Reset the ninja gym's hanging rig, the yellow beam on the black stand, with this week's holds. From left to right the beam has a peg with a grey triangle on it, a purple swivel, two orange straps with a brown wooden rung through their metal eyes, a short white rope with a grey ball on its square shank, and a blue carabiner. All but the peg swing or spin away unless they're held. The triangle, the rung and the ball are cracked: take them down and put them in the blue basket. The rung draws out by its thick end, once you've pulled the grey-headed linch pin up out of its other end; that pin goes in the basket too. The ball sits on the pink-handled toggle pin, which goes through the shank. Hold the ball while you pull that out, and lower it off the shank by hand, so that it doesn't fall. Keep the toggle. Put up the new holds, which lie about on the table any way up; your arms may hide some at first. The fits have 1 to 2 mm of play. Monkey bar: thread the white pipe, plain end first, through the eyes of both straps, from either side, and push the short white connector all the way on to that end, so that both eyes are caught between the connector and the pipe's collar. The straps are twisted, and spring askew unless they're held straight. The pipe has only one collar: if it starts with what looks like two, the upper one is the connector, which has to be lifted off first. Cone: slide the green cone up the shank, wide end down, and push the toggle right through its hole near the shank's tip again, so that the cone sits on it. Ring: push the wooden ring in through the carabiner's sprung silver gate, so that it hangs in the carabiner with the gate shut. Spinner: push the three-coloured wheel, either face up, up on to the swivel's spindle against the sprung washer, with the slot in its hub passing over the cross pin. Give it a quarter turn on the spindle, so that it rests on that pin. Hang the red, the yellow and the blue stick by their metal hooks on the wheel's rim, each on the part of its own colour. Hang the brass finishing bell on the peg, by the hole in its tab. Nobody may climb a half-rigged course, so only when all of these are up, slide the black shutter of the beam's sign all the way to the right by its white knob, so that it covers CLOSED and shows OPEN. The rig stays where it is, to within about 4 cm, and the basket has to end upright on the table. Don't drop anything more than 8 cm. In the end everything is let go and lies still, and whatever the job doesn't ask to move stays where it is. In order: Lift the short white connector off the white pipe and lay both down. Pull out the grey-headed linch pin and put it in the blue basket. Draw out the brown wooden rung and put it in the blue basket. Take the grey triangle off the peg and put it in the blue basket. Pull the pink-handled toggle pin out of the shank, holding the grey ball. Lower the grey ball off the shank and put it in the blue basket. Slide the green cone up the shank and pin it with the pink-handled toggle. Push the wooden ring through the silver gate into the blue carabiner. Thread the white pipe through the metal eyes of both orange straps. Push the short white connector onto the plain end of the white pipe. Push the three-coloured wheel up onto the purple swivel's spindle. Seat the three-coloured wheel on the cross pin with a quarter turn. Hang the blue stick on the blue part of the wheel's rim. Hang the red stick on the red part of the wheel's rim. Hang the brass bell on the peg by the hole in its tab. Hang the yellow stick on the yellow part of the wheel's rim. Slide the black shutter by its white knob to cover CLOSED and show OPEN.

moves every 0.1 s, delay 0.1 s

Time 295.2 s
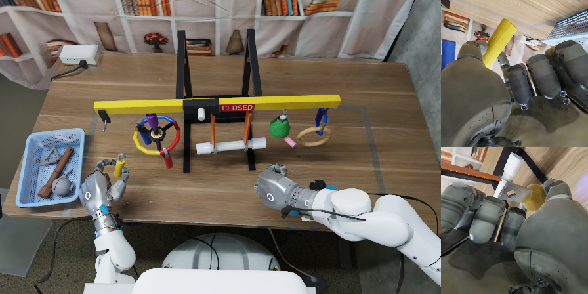C561 R539705343519557580597498478034e626657247 L425723359526553581412479542019e447692210

Re499504501 L501494503503497496490e498502503
L500493505504495495490
Re499503501 L500495504503497497490e498502503
L501493505504496495490
Re499503501 L500496503502497497490e496502503
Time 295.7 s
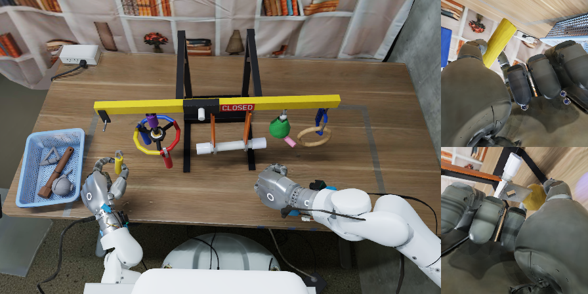C561 R539705343519557580597498478034e626658246 L424721361524546586407485534019e448693212

L501494504503496495490
Re499502501 L501494504503497497490e496502504
L503489508505495495490
Re499502501 L503492507503497497490e500504507
L506489510504496494490
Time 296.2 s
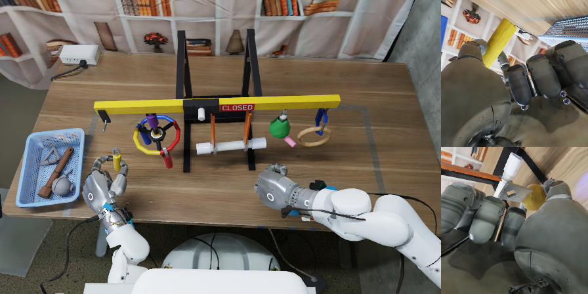C561 R539705343519557580597498478034e626659246 L425718363521540589404491527019e448694214

Re499502501 L503492507503497496490e500504508
Re500501501 L503493505502499498490e491503505
L503491507503496497490
Re500501501 L503490507503496497490e500504509
L507487511505495494490
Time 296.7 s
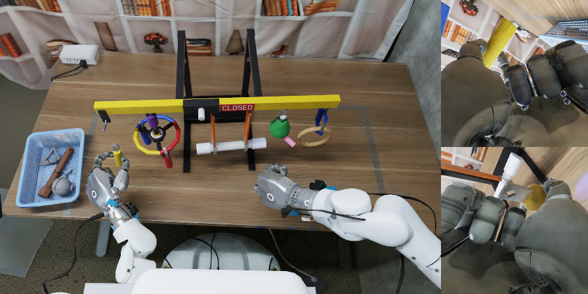C561 R539705343519557580597498478034e625659246 L426715365517535592402496520019e449695217

Re499501501 L503491507503497497490e502504509
L509490511502499498490
L509490512501499499490
Re499501501 L508489510e502504509
L506491508502499499490
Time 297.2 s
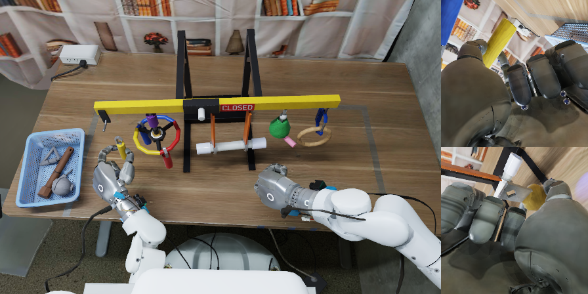C561 R539705343519557580597498478034e625660246 L429712369516532593402499517019e450697221

L506492508
Re500501501 L505494506e499503507
L505495505501499499490
L504495506
Re500501501 L504495505e499502505
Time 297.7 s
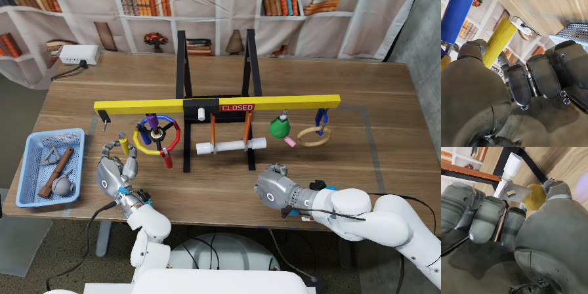C561 R539705343519557580597498478034e625660246 L431709372515531594401500516019e451698224

L503496504
L504495505
L504493506501499499490
Re500501501 L503495504e499502505
L503494504
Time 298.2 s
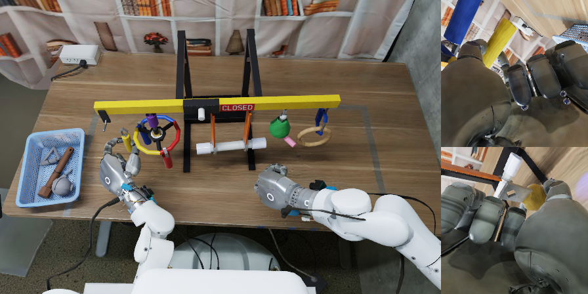C561 R539705343519557580597498478034e625660246 L433709373515530594401501515019e451698226

L502495504
L501495503
L500497501
L500498501
L500498501
L500498501
hold
